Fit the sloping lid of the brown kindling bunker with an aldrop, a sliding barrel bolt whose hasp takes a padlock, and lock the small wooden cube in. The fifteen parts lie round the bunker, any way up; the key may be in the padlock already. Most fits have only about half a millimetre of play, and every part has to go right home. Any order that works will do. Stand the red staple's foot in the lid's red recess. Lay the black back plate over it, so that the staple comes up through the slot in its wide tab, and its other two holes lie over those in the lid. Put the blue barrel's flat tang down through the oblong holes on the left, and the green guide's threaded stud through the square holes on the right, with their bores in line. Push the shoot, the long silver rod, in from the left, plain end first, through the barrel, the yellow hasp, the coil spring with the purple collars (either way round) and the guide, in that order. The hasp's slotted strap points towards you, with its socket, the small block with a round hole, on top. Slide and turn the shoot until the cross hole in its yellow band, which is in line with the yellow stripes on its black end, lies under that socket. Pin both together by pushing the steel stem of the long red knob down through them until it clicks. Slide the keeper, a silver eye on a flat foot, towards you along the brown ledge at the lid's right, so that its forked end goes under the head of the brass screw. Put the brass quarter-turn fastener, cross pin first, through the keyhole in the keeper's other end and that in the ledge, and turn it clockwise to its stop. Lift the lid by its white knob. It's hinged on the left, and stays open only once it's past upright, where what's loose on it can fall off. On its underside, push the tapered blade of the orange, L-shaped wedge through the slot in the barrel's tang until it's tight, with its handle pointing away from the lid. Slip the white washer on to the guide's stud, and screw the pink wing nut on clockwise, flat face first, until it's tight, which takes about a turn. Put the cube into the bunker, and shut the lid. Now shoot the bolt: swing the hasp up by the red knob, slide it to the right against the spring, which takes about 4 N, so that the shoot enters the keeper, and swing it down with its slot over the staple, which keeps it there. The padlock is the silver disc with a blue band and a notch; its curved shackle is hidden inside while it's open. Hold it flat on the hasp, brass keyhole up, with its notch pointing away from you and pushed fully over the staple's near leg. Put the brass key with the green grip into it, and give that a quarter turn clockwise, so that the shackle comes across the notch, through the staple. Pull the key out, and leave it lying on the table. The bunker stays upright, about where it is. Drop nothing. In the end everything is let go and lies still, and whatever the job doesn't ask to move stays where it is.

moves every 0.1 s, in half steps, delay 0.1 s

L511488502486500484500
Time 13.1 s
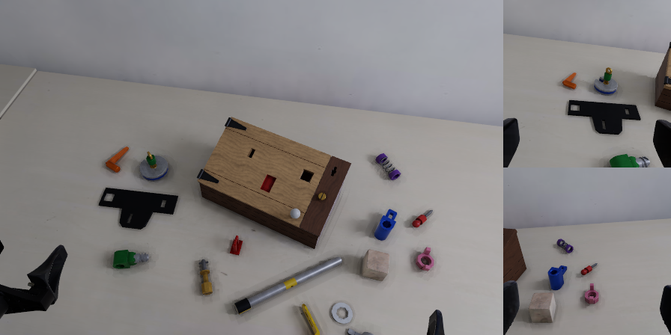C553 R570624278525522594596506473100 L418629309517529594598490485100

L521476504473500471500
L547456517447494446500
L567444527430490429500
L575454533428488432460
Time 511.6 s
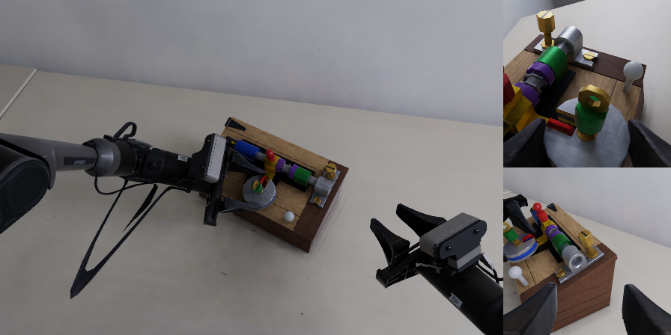C553 R551629321453524585588500548045 L504647344593535495485527405060

L497502503503498503490
L497502503
L497500503
hold
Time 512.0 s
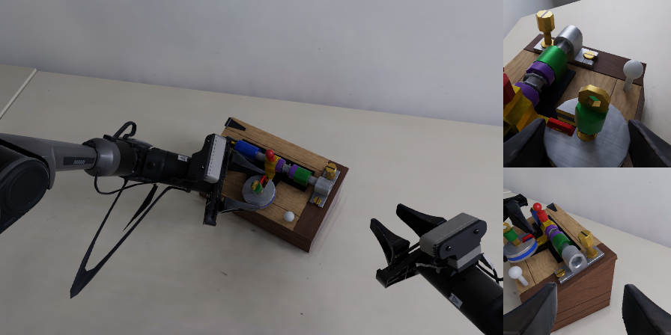C553 R551629321453524585588500548045 L503647344593536496484529405060

hold
hold
hold
hold
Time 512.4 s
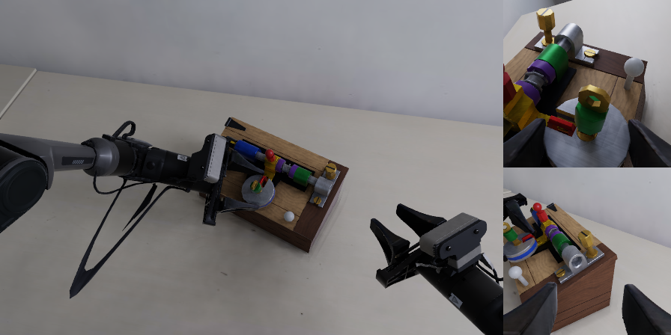C553 R551629321453524585588500548045 L503647344593537496485529405060

R516492480502500498500
R534484458501502496500
R561450491516510470500
R578420532529518443500
R598398577535528425500
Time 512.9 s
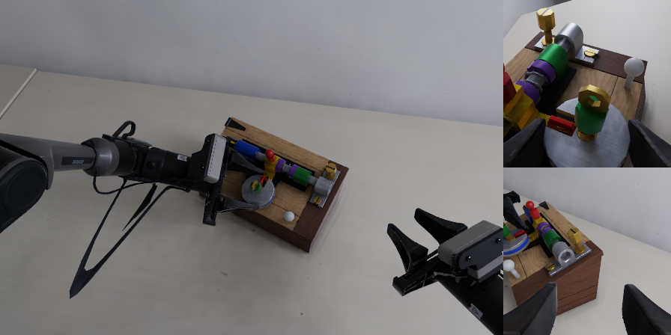C553 R559623319460523589589486544045 L503647344593537496485529405060

R611390599533536417500
R608392612526542419486
R603394617518546421486
R579414622498544425493
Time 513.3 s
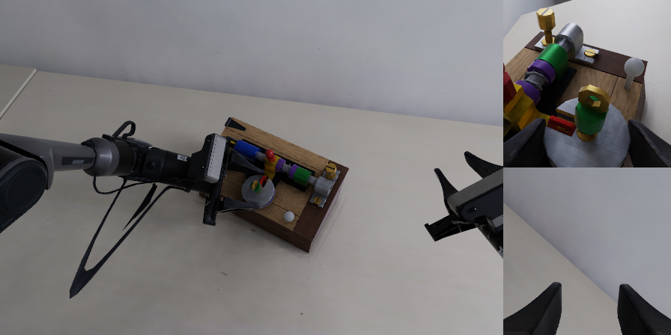C553 R577606337489519598577440520032 L503647344593537496485529405060

R560438626481542430500
R506484613459528443500
R462518600445514454500
R405550571434494467500
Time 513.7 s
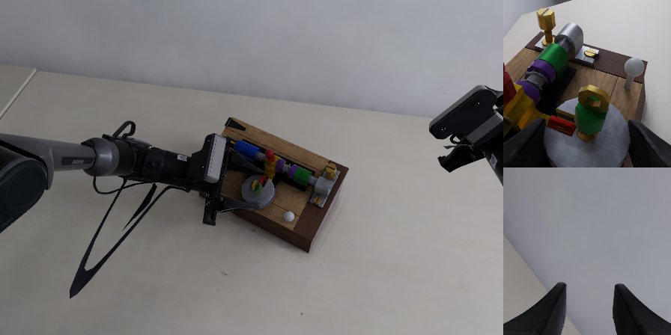C553 R581600357515533593554418520032 L503647344593537496485529405060

R367568549429476476500
R338574518429460484500
R328572500435452491500
R326566478441446494500
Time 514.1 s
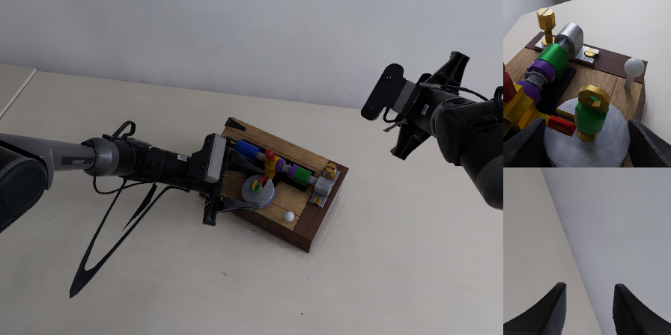C553 R558611363506564576537428558032 L503647344593537496485529405060

R325562464446442497500
R325558447449436499500
R329558436451434500500
R339556424451432502500
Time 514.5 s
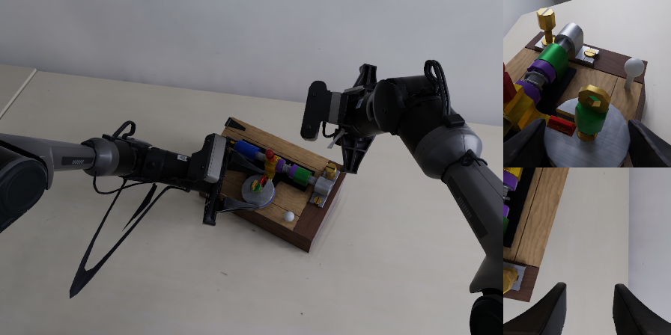C553 R531622357485584553512449585032 L503647344593537496485529405060

R345558415454432504500
R370554417460440504500
R391550423464448504500
R428544452478466503500
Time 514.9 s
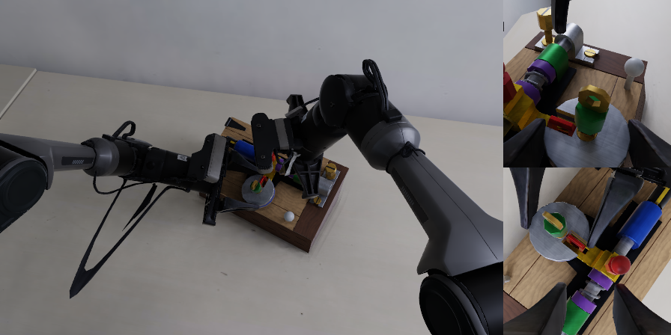C553 R509632345470592524482470594032 L503647344593537496485529405060

R454538475488482503500
R473520489496492501500
R485510495
R491502496
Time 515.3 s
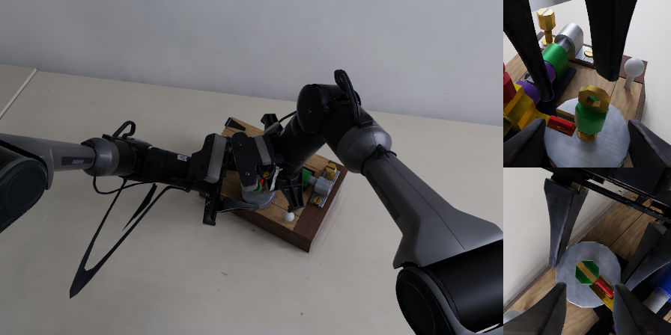C553 R504637342468593517475475594032 L503647344593537496485529405060

R491500496
R491498496
R491498496
R493498495
R495498497
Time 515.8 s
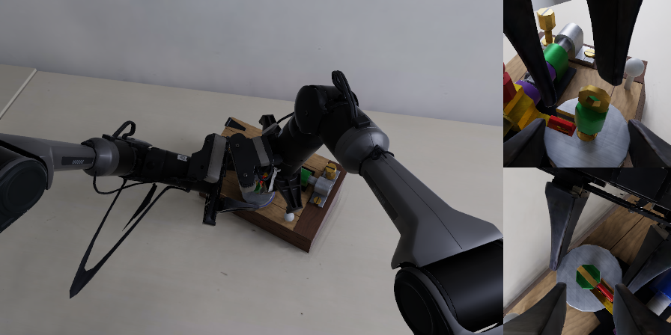C553 R504637342468593517475475593032 L503647344593537496485529405060

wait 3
R496512501
R493524504500500502500
R491534504502500502500
R491540506
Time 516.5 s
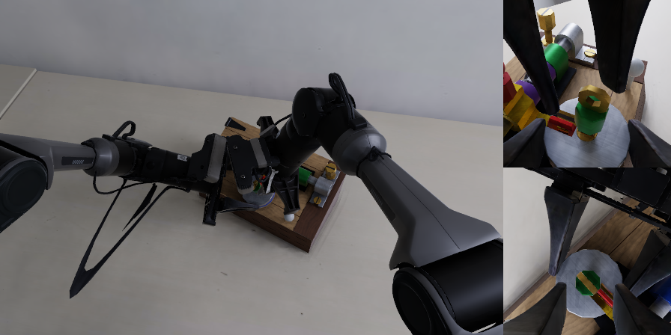C553 R503639342467593517475474593032 L503647344593537496485529405060

R495528503
R497516503
R498506502502500502468
R500504502502500502468
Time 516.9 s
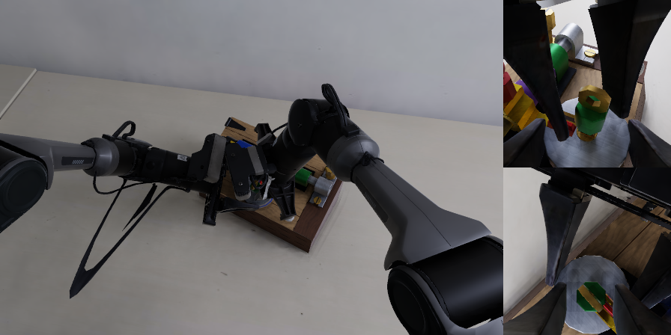C553 R502642343467593518475473593018 L503647344593537496485529405060

R500504500500500500483
R500504500500500500484
R500504500500500500484
R500502500500500500484
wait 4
R500504500501510504490
R500506502504520507490
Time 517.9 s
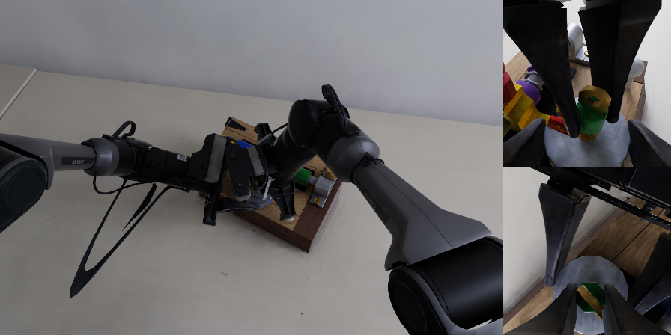C553 R502642343467592519476472593017 L503647344593537496485529405060

R500504502505534513490
R500504502506546517490
R500504502508554519490
R500504502508558519490
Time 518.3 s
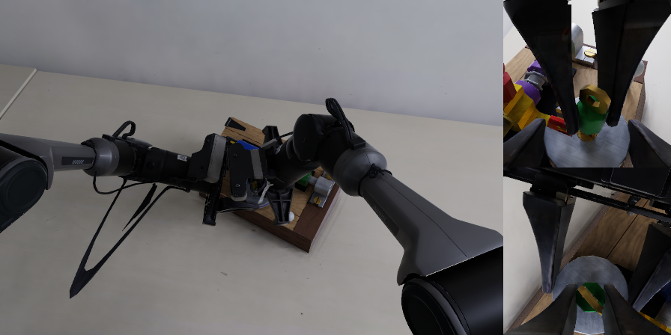C553 R502642343464588530499467594017 L503647344593537496485529405060

R500504502509558521490
R500504502509558521490
R500504500508554519490
R500504500508554519490
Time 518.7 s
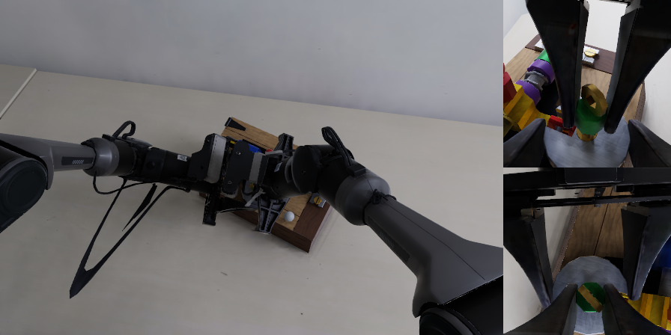C553 R502642343467582546534464587017 L503647344593537496485529405060

R500504500505546515490
R500504500505540513490
R500504500504530509490
R500506500504524507490
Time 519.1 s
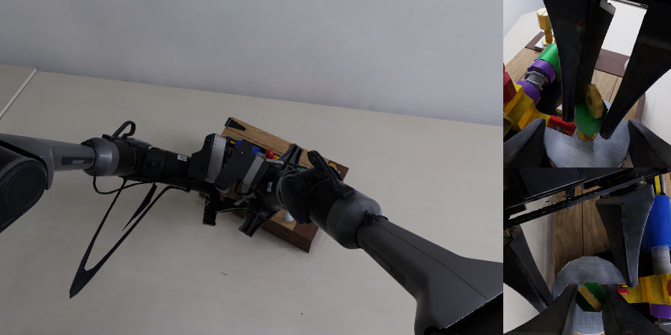C553 R502642343473578557556465575017 L503647344593537496485529405060

R500506500501518506490
R500506500501514504490
R500506500500508502490
R500506500
